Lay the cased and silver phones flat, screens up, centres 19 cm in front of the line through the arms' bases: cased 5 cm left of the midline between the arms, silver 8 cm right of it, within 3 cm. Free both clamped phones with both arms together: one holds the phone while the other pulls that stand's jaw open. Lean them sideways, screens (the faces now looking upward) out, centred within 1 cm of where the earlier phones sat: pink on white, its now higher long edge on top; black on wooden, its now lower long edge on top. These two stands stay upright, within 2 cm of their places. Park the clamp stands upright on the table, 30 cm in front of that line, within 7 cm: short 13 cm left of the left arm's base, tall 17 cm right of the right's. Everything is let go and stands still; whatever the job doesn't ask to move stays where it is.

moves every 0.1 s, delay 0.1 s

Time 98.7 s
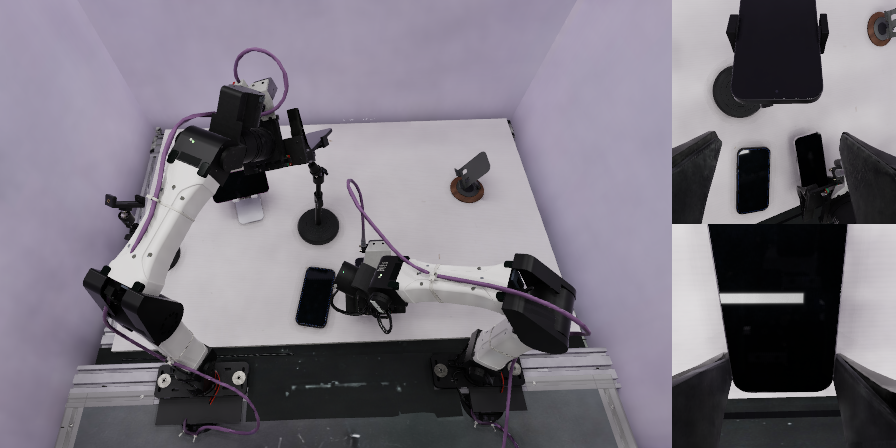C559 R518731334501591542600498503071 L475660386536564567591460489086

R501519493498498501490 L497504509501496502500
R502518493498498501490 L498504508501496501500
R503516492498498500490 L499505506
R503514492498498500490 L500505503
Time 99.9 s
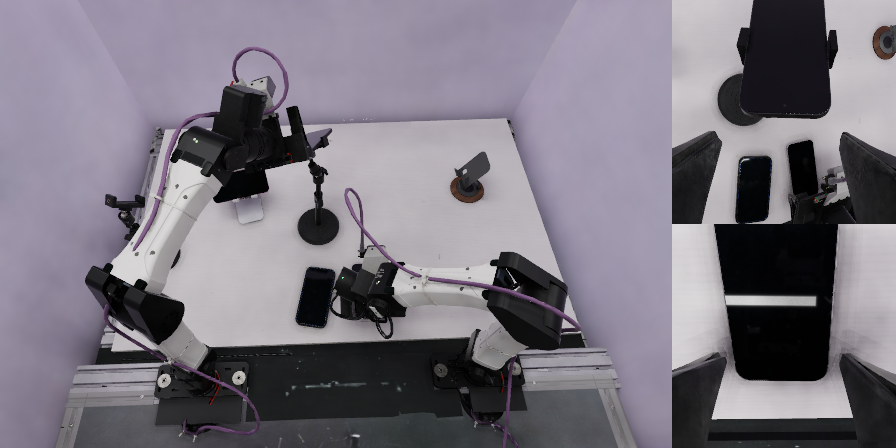C559 R517738334499590543600500503086 L475661388532563570592461493086

R502502495
R501500497
hold
R499491496
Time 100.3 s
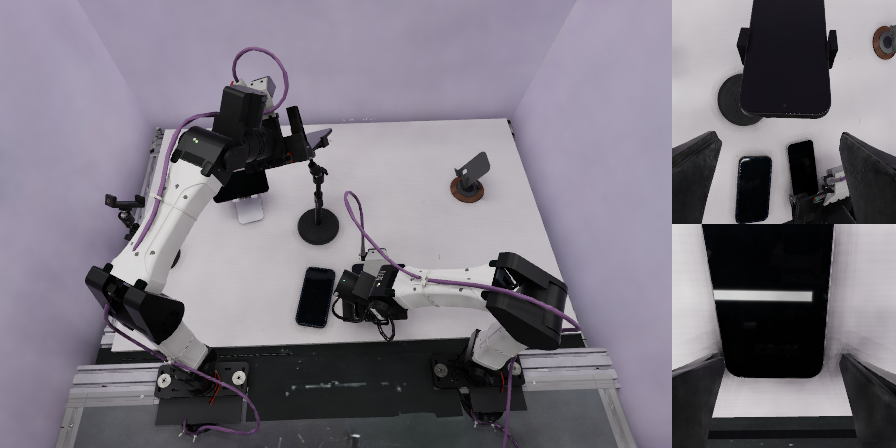C559 R518739332499591541600499504086 L475661388532563570592461493086

R499482494501499501500
R500471489
R500461486
R495453496500506504500
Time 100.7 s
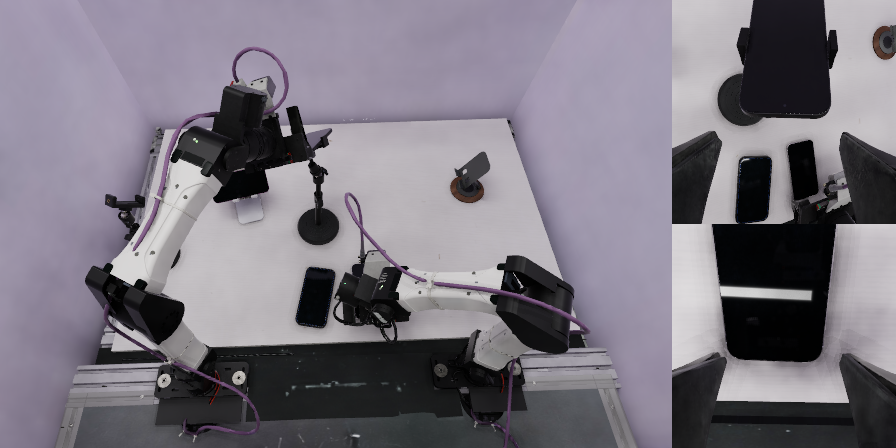C559 R518736329497591541600500508086 L475661388532563570592461493086

R491449508499510507500
R493458513499512507500
R495462519498513508500
R496463523498514510500
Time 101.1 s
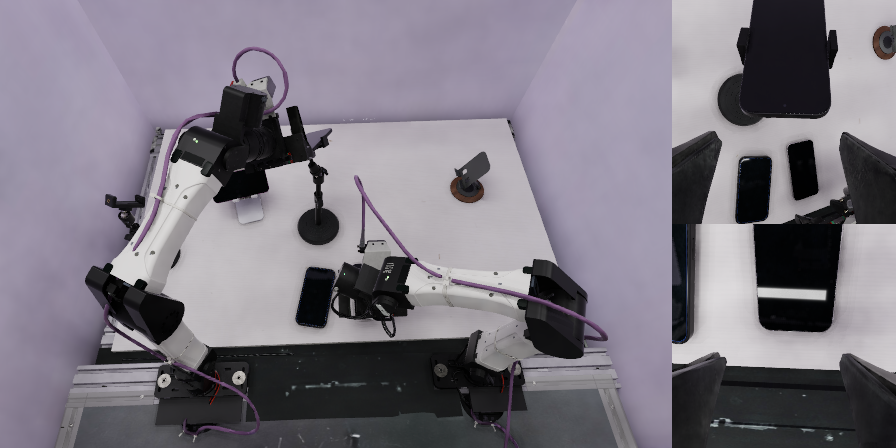C559 R514724330492591541600507504086 L475661388532563570592461493086

R493461527498514512500
R490457531499514514466
R490456531499514515466
R491458530498513514475
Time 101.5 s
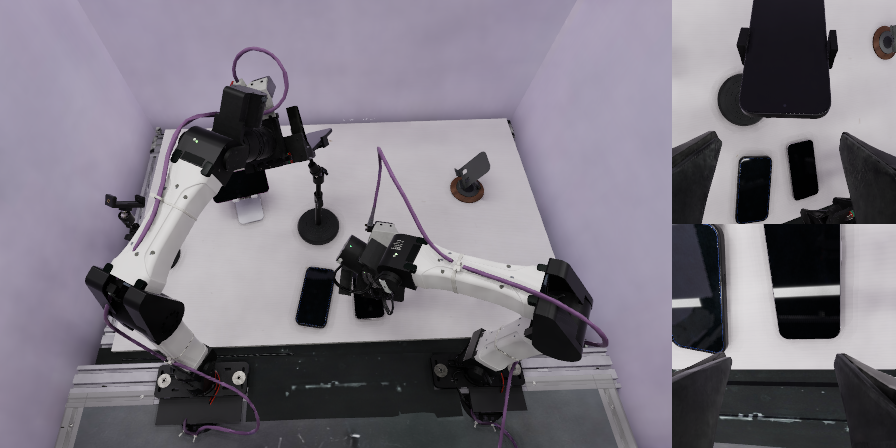C559 R513716336489591540599515493078 L475661388532563570592461493086

R491458531498513515500
R491458531498513515500
R491461530497512514500
R491462531497512514500
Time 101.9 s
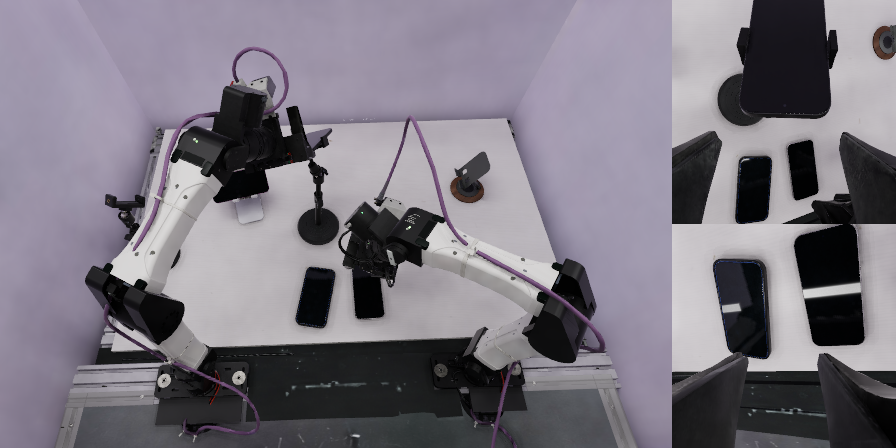C559 R510703347479589541593530481053 L475661388532563570592461493086

R490464532496512515500
R491467531496512514500
R491465532496512515500
R491464533496512516500
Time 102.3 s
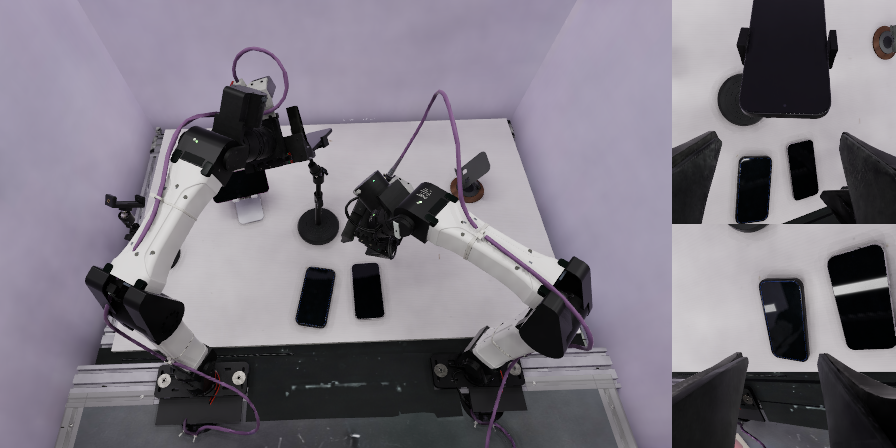C559 R508694355473587542587541472053 L475661388532563570592461493086

R492464532496512515500
R493464533497512516500
R493463533497512516500
R494464532497512516500
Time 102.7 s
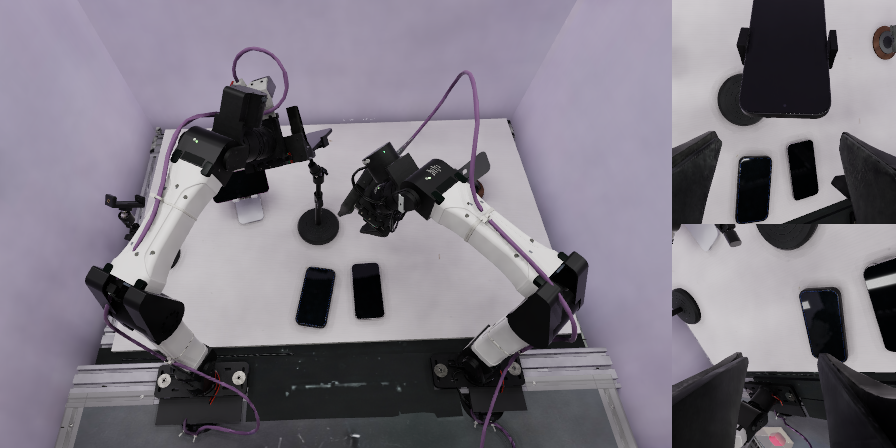C559 R505684365464583543576553462053 L475661388532563570592461493086

R495462534497512517500
R495461534497512517500
R496463533497511517500
R496462534497511517500
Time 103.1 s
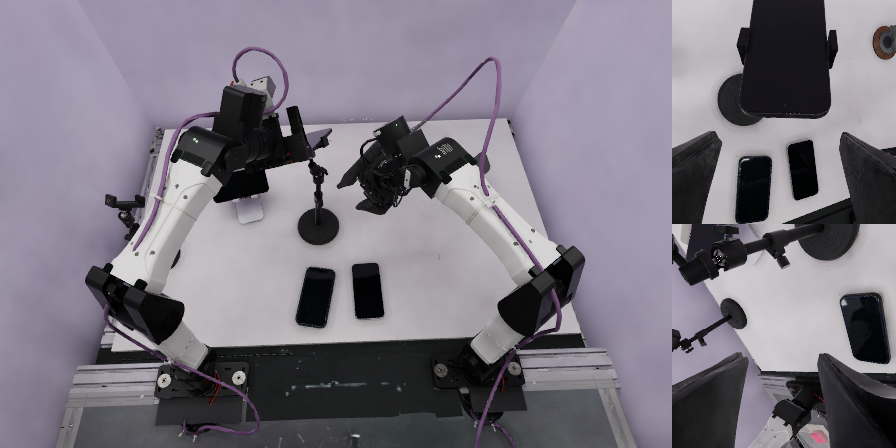C559 R504674375457578546563562454053 L475661388532563570592461493086

R497463534497511518500
R497464532497511517500
R497465535497511518500
R497466536497511518500
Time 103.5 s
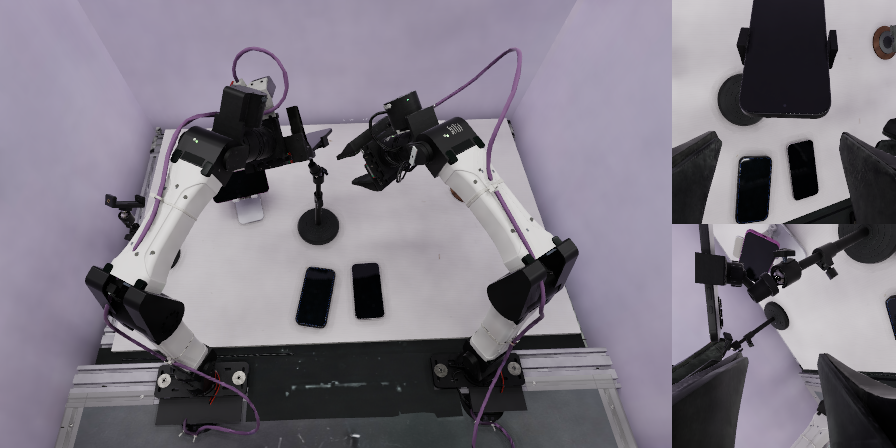C559 R504664384451572549549569447053 L475661388532563570592461493086

R497469535497510517500
R493484531498508513500
R489495525498505509500
R487502522499503507500
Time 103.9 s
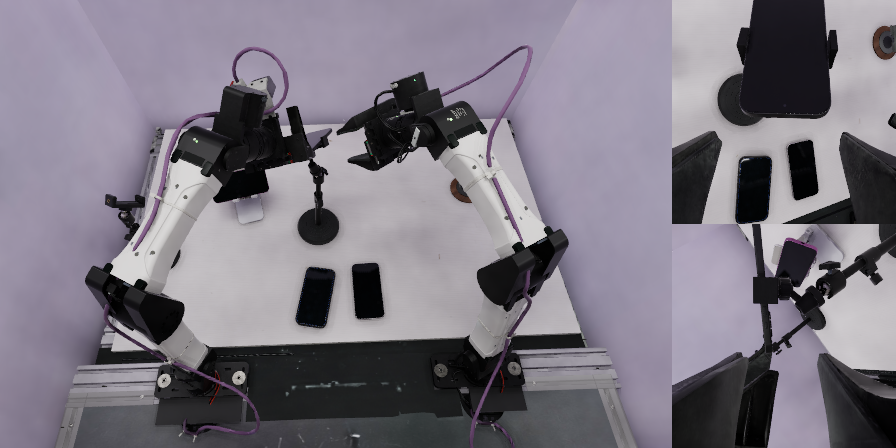C559 R503659393447567551536573442053 L475661388532563570592461493086

R488501523501503506500
R490496520503503505500
R491493518503502505500
R491494516503502505500
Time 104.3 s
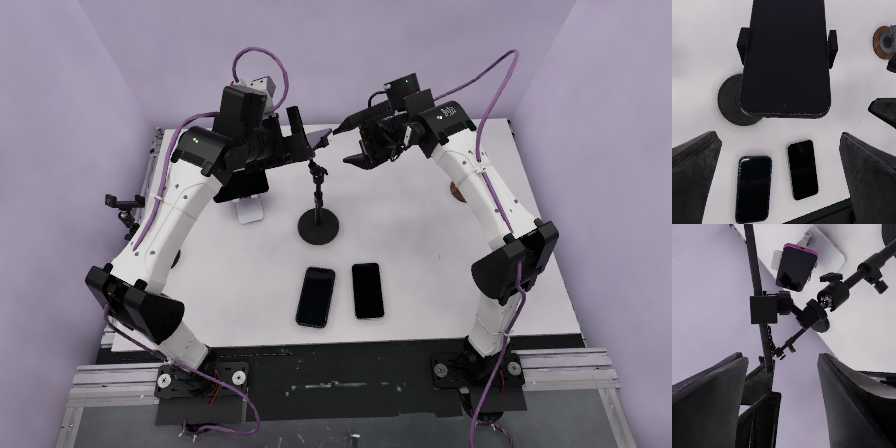C559 R501662396447568550534572439053 L475661388532563570592461493086

R490496516503502504500
R489495516503502504500
R489496515503501504500
R490496515503502504500
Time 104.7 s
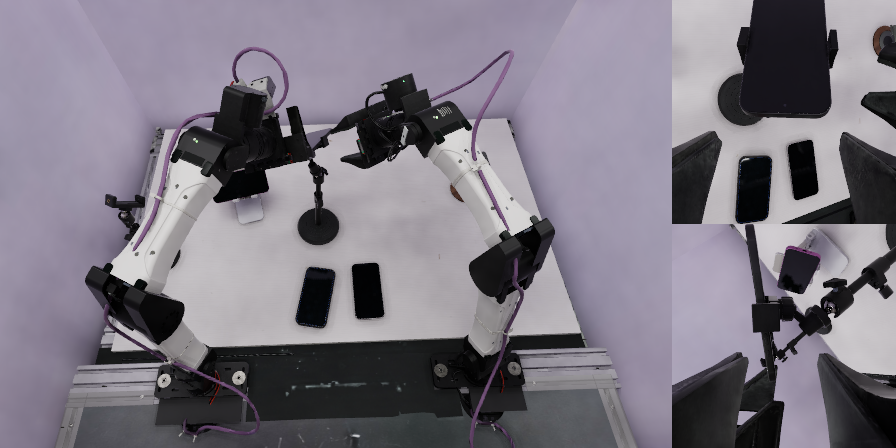C559 R499664397447568550534572439053 L475661388532563570592461493086

R492493514504502504500
R493491512504502504500
R494491511503502504500
R495492511503502503500
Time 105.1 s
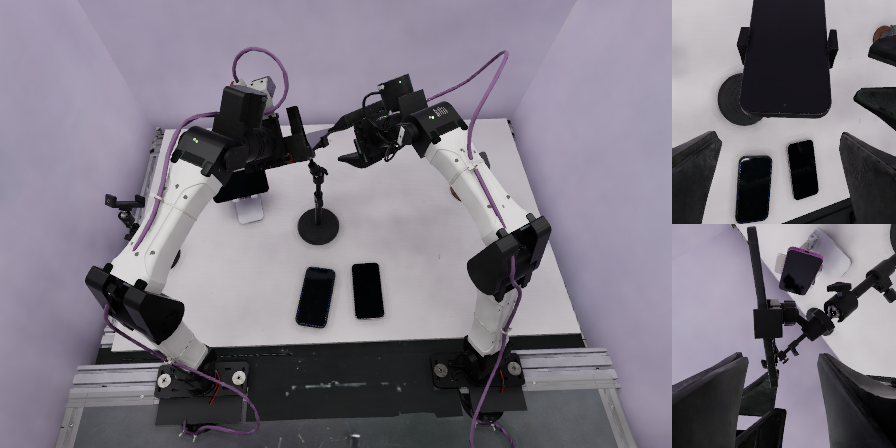C559 R498664399446567551533572439053 L475661388532563570592461493086

R495493510503502503500
R496493509503501503500
R497492507503501502500
R499492504
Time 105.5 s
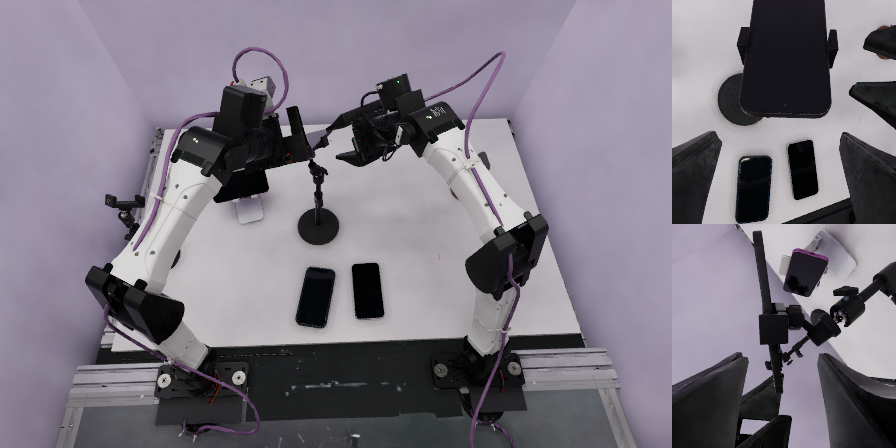C559 R497664400446566552532573440053 L475661388532563570592461493086

R500494502
hold
hold
R501502499
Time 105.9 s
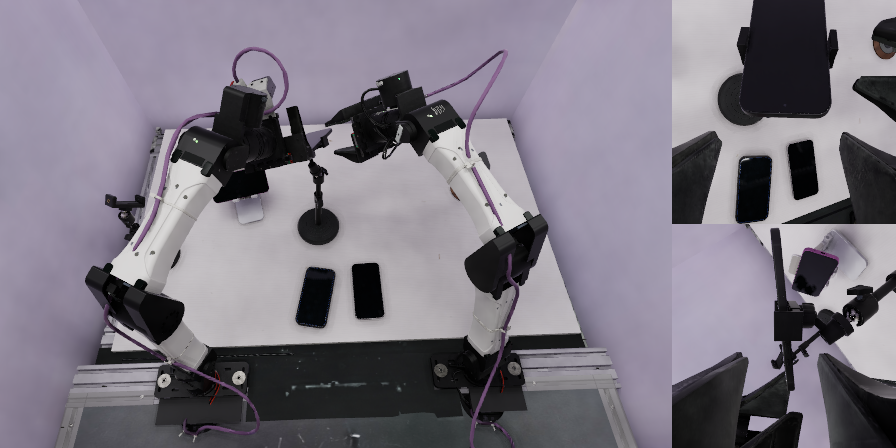C559 R496662401445564553530575441053 L475661388532564570592461493086

R500502499
R500502499
R501502499
R501502499
R500502499
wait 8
R499505502499501500500 L502502505
R496509504 L505504510501501500500
R494512506500502501500 L507506514
R493516508 L509507519
R493516510 L509505521
R493512512 L509501521504501499500
R495507511502502501500 L507493516505501498500
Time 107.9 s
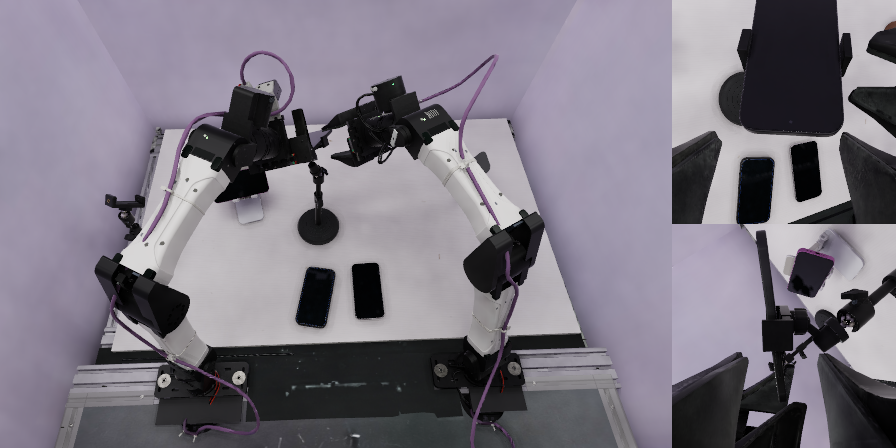C559 R494666401445565552530574440053 L476667391531567568593463494086

R495508510 L507490515506501498500
R496507509 L506490516506501498500
R496507509 L506491516506501498500
R497508509 L506493517506501498500
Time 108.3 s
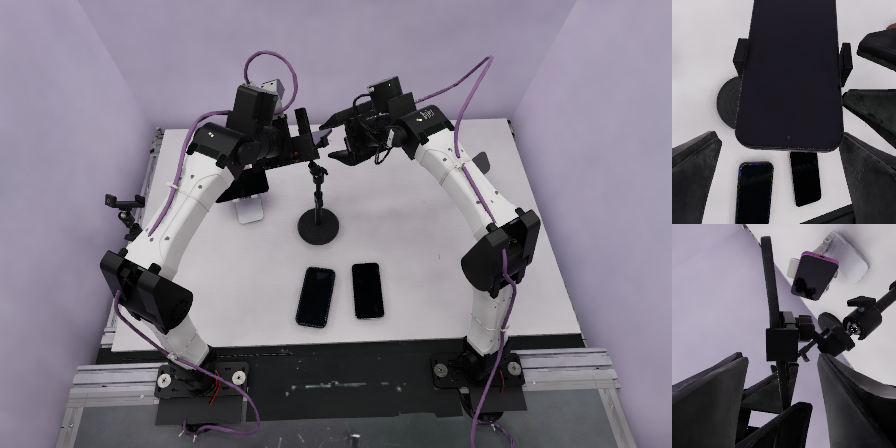C559 R493667403445564553530575440053 L477667393532566568592462494086

R497508508 L506494516505501498500
R498505507 L506493515505501498500
R498503506 L506494514505501499500
R499502505 L506492512505501498500
